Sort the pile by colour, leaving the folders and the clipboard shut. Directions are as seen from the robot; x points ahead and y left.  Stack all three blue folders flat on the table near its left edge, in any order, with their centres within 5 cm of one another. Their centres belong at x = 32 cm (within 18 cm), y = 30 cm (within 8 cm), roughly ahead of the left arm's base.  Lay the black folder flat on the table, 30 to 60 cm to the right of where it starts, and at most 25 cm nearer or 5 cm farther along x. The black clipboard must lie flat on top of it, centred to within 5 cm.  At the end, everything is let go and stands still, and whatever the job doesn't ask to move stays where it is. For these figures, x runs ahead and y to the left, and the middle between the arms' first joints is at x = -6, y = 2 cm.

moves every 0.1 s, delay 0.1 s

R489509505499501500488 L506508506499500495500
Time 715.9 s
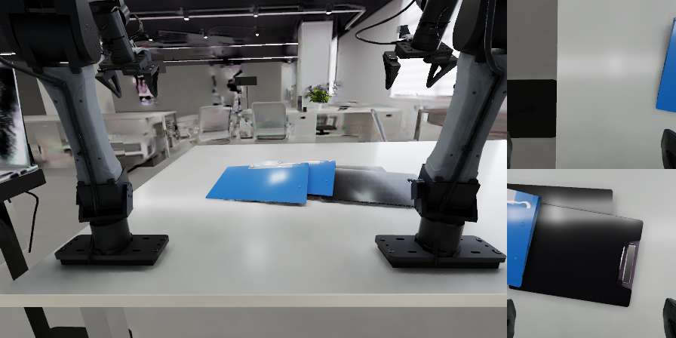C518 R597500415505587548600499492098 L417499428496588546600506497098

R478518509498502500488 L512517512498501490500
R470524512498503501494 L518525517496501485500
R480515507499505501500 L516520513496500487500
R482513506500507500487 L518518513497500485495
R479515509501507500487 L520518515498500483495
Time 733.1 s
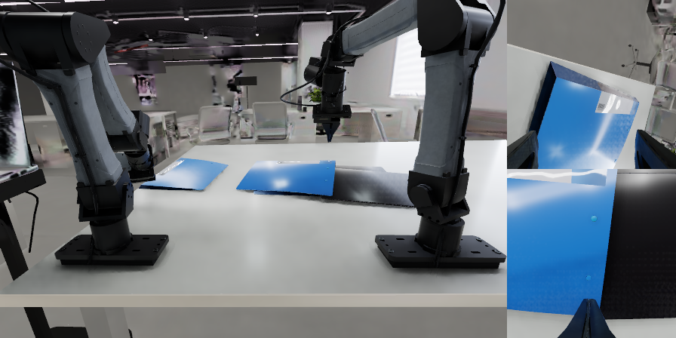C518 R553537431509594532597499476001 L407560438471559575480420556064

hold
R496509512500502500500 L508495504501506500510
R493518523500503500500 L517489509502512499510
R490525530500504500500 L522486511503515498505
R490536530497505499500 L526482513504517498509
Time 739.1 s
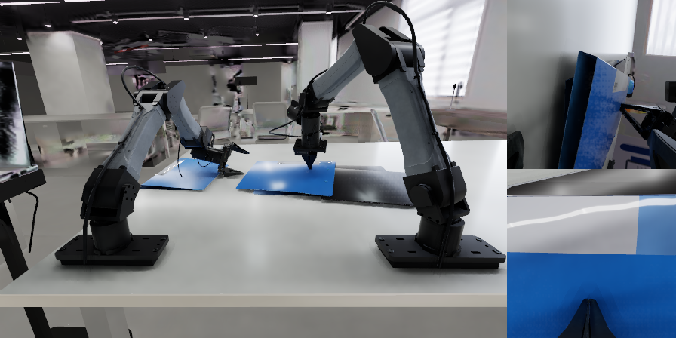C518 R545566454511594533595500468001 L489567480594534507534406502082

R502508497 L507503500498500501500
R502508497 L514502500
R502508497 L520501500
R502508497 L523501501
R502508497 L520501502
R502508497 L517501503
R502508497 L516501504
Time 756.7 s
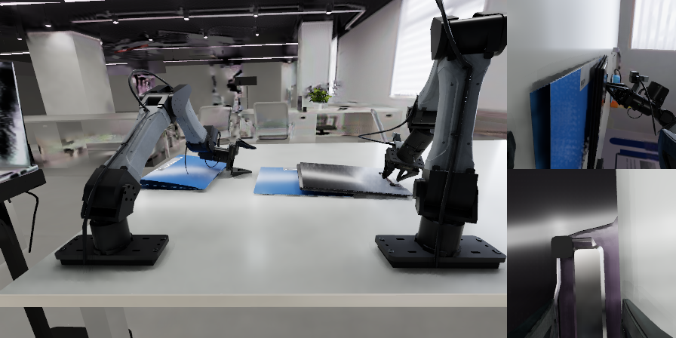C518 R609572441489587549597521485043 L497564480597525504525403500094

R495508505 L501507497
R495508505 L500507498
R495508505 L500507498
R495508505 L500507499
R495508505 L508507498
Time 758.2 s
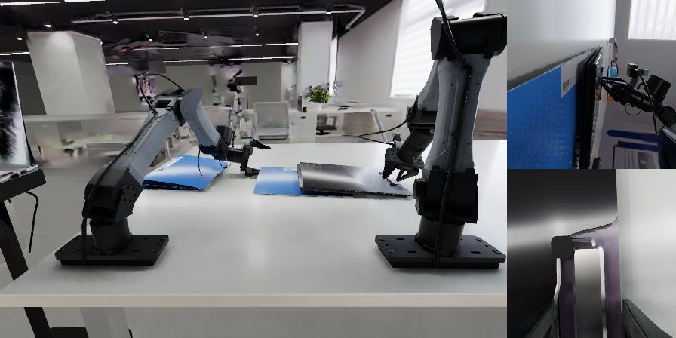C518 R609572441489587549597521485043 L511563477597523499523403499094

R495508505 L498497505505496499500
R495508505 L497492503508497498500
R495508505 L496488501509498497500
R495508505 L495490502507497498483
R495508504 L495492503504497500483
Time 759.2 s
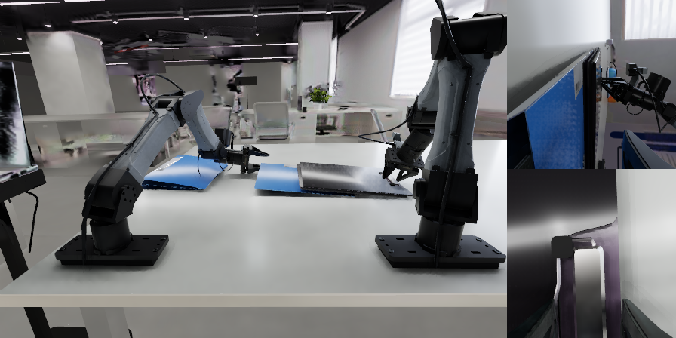C518 R609572441489586549597521484043 L511564476598520501520402493044

R495508504 L495482510505498499480
R495508504 L494480510506498499471
R495507504 L495476511507498498480
R496507503499497499490 L495474510507499498500
R497506502499497498490 L495475510506499498500
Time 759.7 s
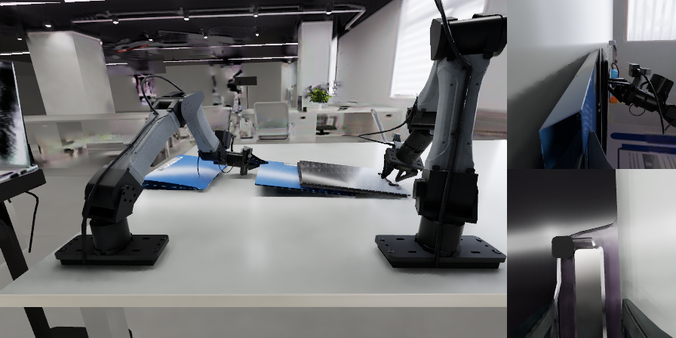C518 R609573442488586549596523484043 L510566476598521502521402494002

R497506503499497498490 L495475510507498498500
R497506503499497498490 L495475510506499498500
R497506502499497498490 L497476509506499498499
R497506502498497498490 L498476508506499498499
R497506502498497498490 L498479507506499499499
R497506502498497498490 L498480507505499499499
R498506502498497498490 L498481506505499499499
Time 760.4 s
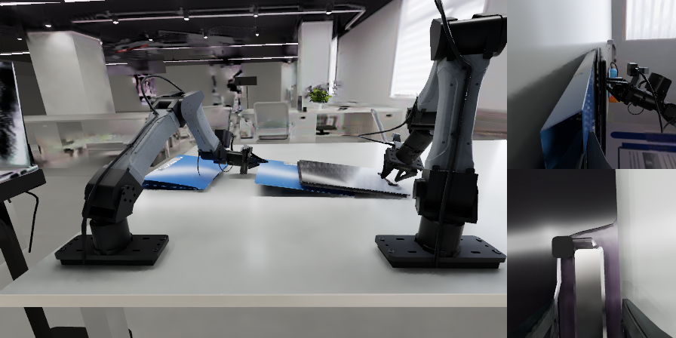C518 R609573442487586550596524484043 L510565477598520501520402493002

R498506502498497497490 L498484506504498499499
R498506501498497497490 L499486506504499499499
R499506501498497496490 L499489505503499499499
R499507501498497496490 L499491504503499499499
R500506500498497496490 L500492504503499499499
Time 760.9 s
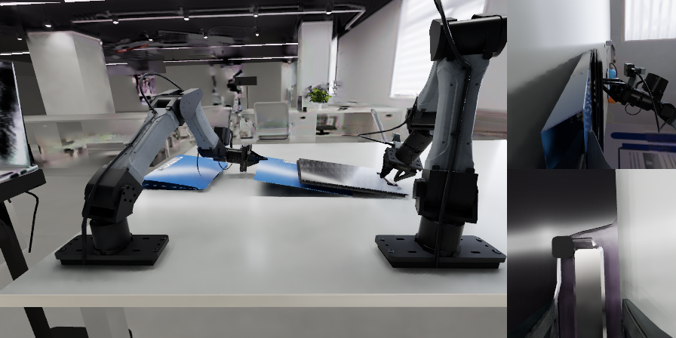C518 R608573443486585550595525484043 L510562477598520502520402492001

R500506500498497496490 L500494503503499500499
R501506499498497495490 L500495503
R501506499498497495490 L500495503
R501506499498497495490 L500496502
R501506499498497495490 L500496502
R501507499498497495490 L500497502
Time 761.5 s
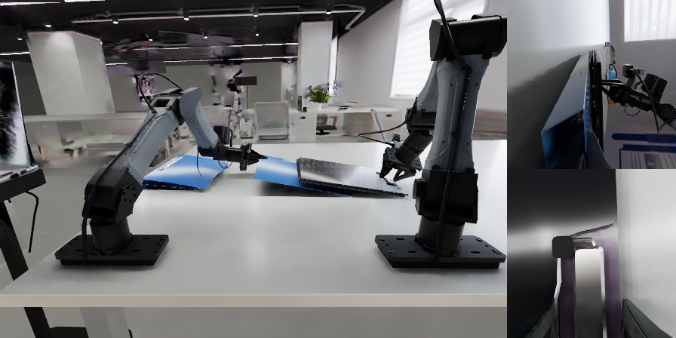C518 R608572443485585550595526484043 L510561478598520503520402491001

R501507499498497495490 L500498501
R501507499498497495490
R501507499498497495490
R501507499498497495490
R501507499498497495490 L486497499501497500499
R501507499498497495490 L471496497502494500499
R501507498497497495490 L464497494501493500499
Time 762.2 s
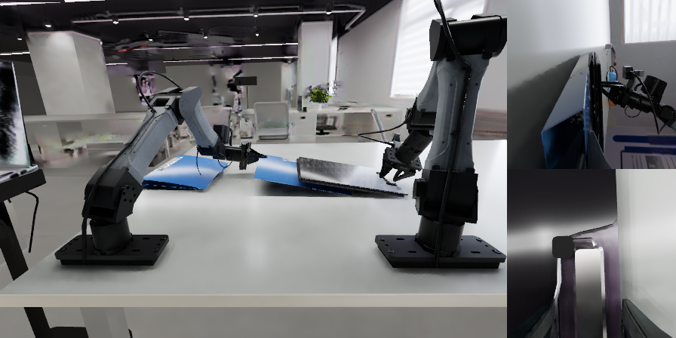C518 R607572443485585551595526484038 L508560479598520506520403489001

R503507497497498495486 L459503490498493501499
R505507496497499494487 L461510482495495501499
R505507496497499495487 L468513478494497500499
R505507496497500495490 L468515476493498500499
R505507496497500496490 L466517475492497500499
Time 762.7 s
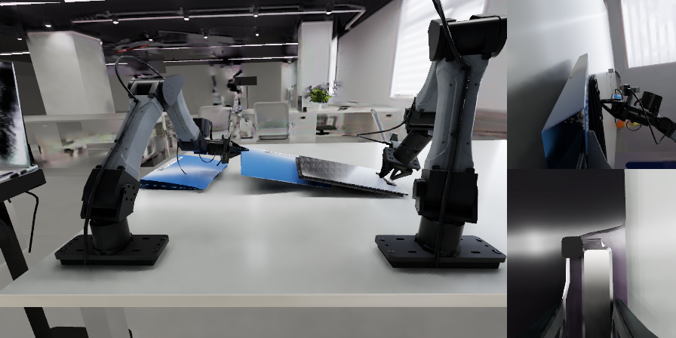C518 R607572444485585551596525487032 L489553481595520524524404484001

R505507496497501496490 L469518475492498499499
R505507496497501497490 L468519475491498499499
R504507496497501497490 L468521474490498499499
R504507496497501498490 L472522473489499498499
R503506495497502499490 L471524472488498498499
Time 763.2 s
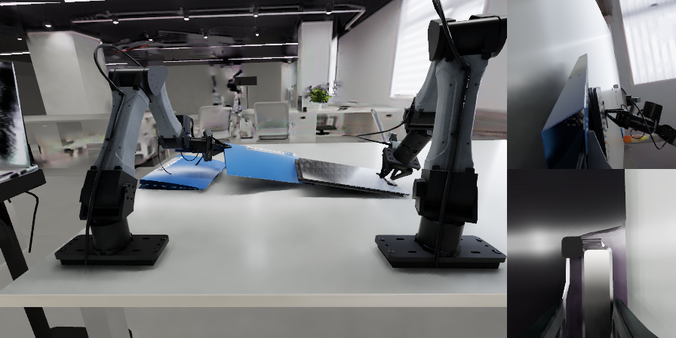C518 R607573444487585550597522489032 L472549480591520537528406481001

R503506496497502500490 L470525470487498497499
R502506496497502500490 L475526471487499496499
R501506496498503501490 L475526470487497496499
R500506496498503502490 L475526466486495495499
R500506495497503502490 L483528467484496495499
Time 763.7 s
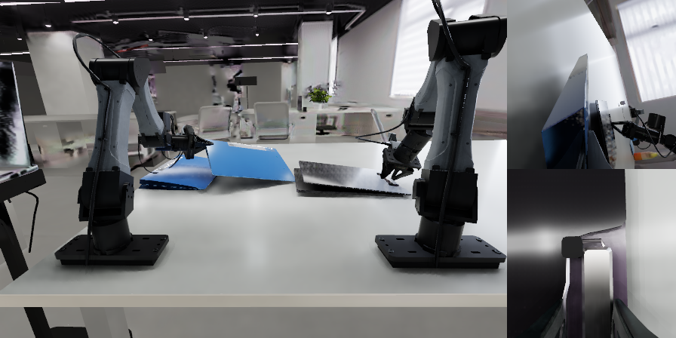C518 R608573444489586550598519489032 L455545476585519550533408478001

R499505495497503503514 L481527468484492494499
R500505495498503503508 L479527467485487494499
R499504496498502503500 L485532471482489493499
R499504495498502503518 L481532473482486493499
R498504496498502503520 L478530472483484493499
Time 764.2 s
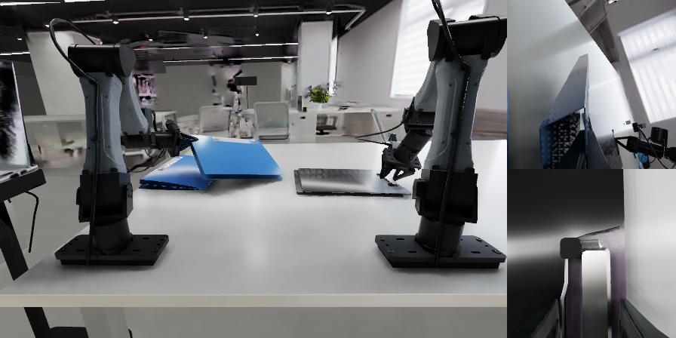C518 R608573444489586550597519489050 L444539470576515564537410477001

R499504496498502502510 L483533475482487492499
R499492499500501502513 L481532477484485492499
R498485499500500501512 L478533476485482491499
R496470502502500500510 L473536474484478490499
R496456506504499499505 L470536477483476489499
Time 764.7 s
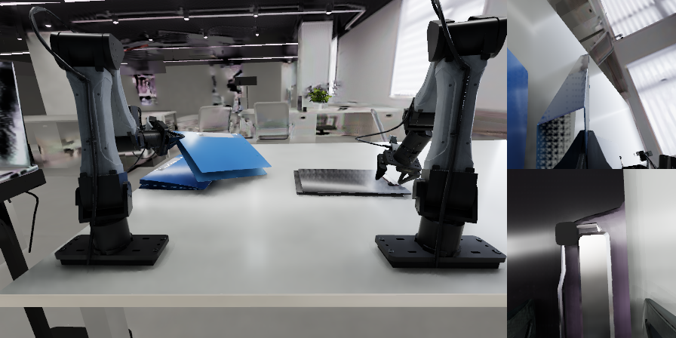C518 R607574441488589545597521485072 L433535464561512579542411481001

R487450514510499495506 L473540481482478487499
R477444526517498491500 L477542484482480487499
R469444526519497490500 L481544485483482486499
R464460518516499491500 L483544485483483486499
R462475514514500492500 L482545485484482486499
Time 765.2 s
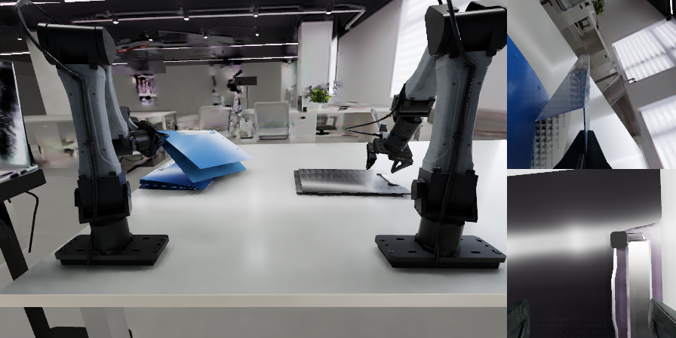C518 R599564443493587549598514489079 L421534460537510592544410492001

R461483512513501492500 L482545485484482486499
R461484511514501491505 L482545486485482486499
R462483512515502491505 L481544485485482486499
R463484513515502491500 L481544485486482486499
R477483510512503494500 L488543486486487487499
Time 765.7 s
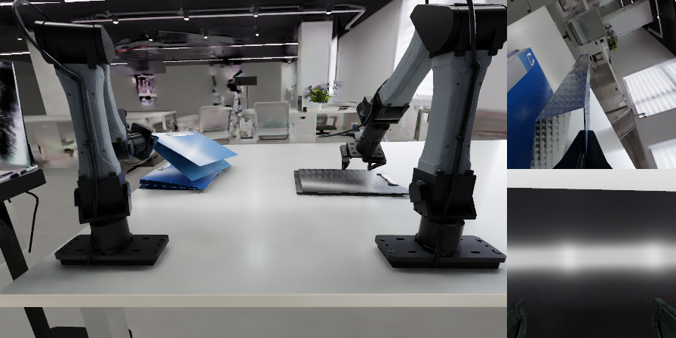C518 R580565447501580560600503495083 L412535458516510598541409502001

R477484510511503494500 L488543486487487486499
R472487512512502493500 L486544485487486486499
R462490513513500492500 L484545484487484486499
R475494508509501494500 L489544485487487487499
R477494507509502494500 L495542487488492487499
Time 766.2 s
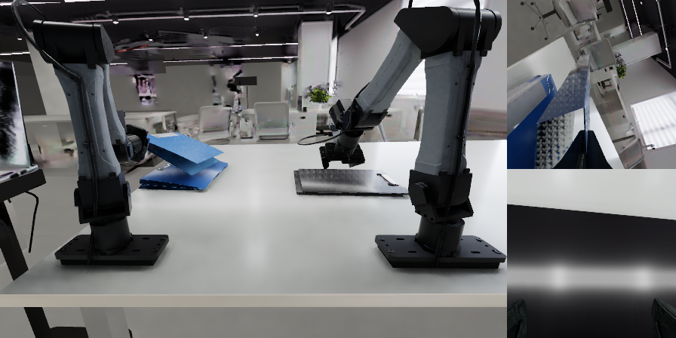C518 R565565450508572569600492497083 L404536456497510599537408510001

R472491511511502493500 L501541488489496488499
R461493512512501492500 L505542489489498488499
R473491510510501495500 L507543489488499488499
R473485515513502495506 L508552489486500486516
R467479520515502495506 L508554493486500486516
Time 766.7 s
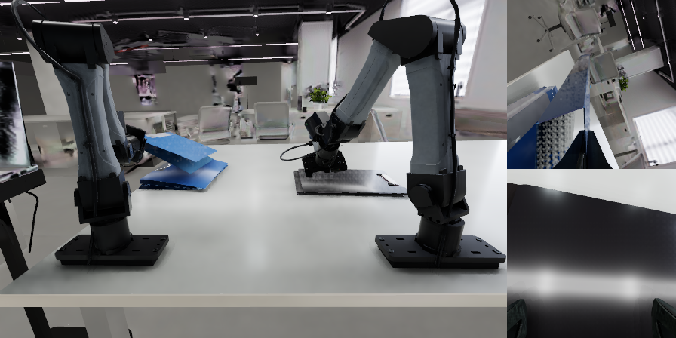C518 R555569450514566574598482498084 L402537454493510599535407512004

R457483520515500493500 L507551496487500487511
R461486519515500495500 L507550498487500488518
R468492516513501496500 L509552498487500488518
R481496514509502498500 L510555499486500487525
R488498512507501500500 L511554500486500487518
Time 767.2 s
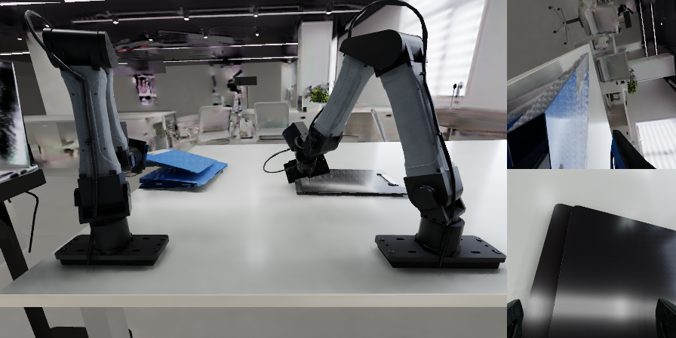C518 R542573454520554581596472496088 L402551454492521597522405522043

R492501511506501502500 L509545491488501489511
R493508508504499502500 L507534483490501492500
R493507505 L506527472491502494500
R494507502 L505528464489502494500
R494506501498497499500 L506511466492503495505
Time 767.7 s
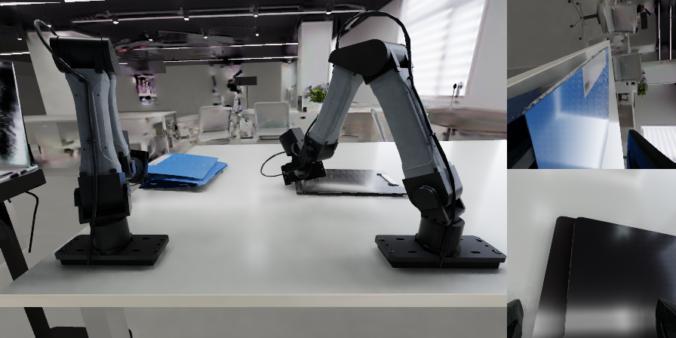C518 R541574457521548585596475490088 L402559448491529595515406530054

R494506501497497499500 L509500473494504496505
R494506500497497499500 L511500480495505497500
R494506501497497500500 L511503485494505497507
R494505501498497500500 L511509487493505497507
R494505501498497500500 L511507488494504497500
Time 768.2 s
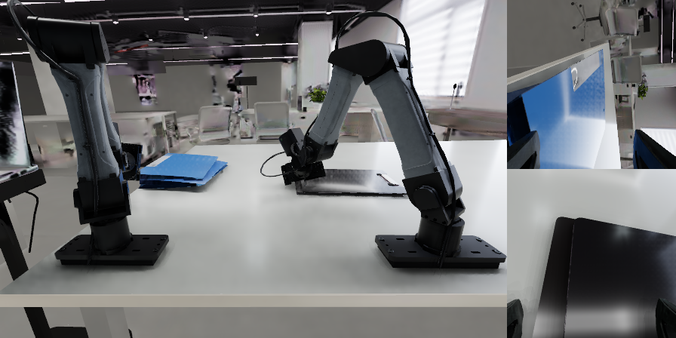C518 R541574457522548585596475490088 L401552443491530595514406531063

R494506500497496499500 L510509489494504497500
R494506500497496499500 L510512490493504497500
R494506500497496499500 L509513491493504497500
R494506500497496499500 L509512492494504497500
R494506500497496499500 L508510493495504497500
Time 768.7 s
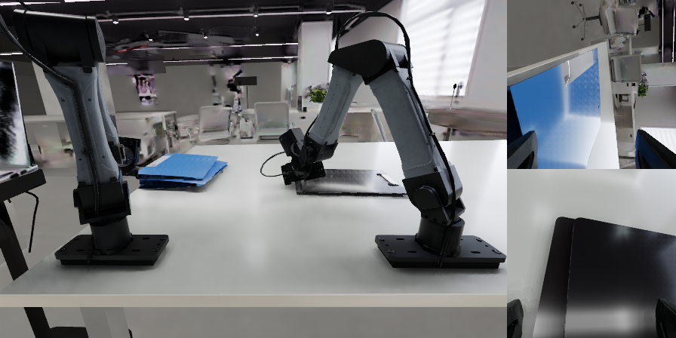C518 R541574457522548585596475490088 L402548441491530595514406531065

R494506500497496499500 L508512495494504497500
R494506500497496499500 L508515496494504497500
R494506500497496499500 L508515497495504497500
R494506500497496499500 L507516498495504498500
R494506500497496499500 L507516498495504498500
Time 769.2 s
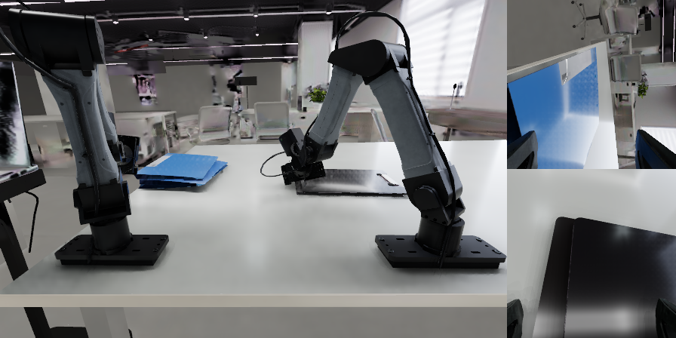C518 R541574457522548585596475490088 L402546440492531595514406532065

R494506500497496499500 L507516498495504497500
R494506500497496499500 L506516498495503497500
R494506500497496499500 L505514498495502498500
R494506500497496499500 L503510498497501498500
R494506500497496499500 L502506499
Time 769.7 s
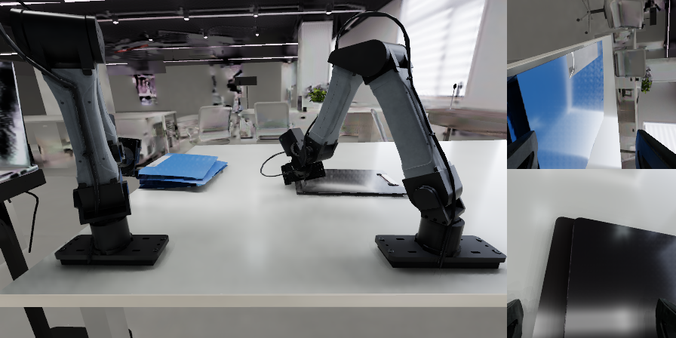C518 R541574457522548585596475490088 L403549440495534594513407534065

R494506500497496499500 L502504499
R494506500497496499500 L501502499
R494506500497496499500 L501501499
R494506500497496499500 L501501499
R494506500497496499500 L501502499
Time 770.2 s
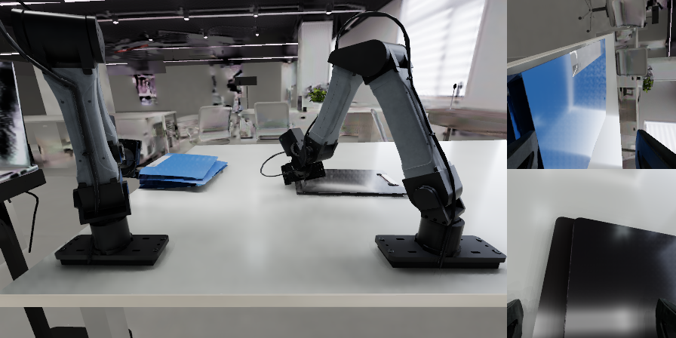C518 R541574457522548585596475490088 L404550439495534594513407535065

R494506500497496499500
R494506500497496499500
R494506500497496499500
R494506500497496499500
R494506500497496499500
R499505505497496499500 L499485499500499500522
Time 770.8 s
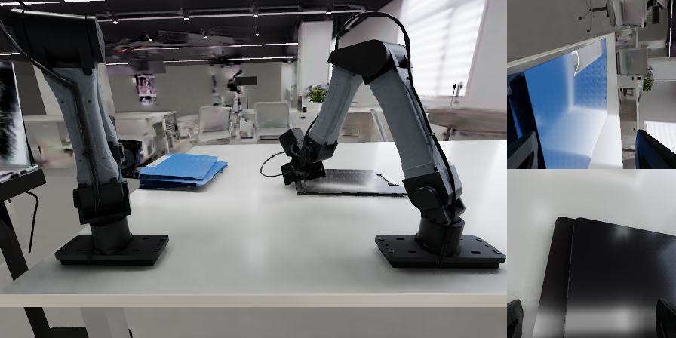C518 R541574457522548585596475490088 L404550439495534594513407535065

R505504510497495499500 L499470499500499500522
R503504510497495499500 L498461503504499502510
R515504508497495499500 L497447510507501507512
R524504505497495499500 L499453508502503509512
R536505500497495499500 L504456506500507515506
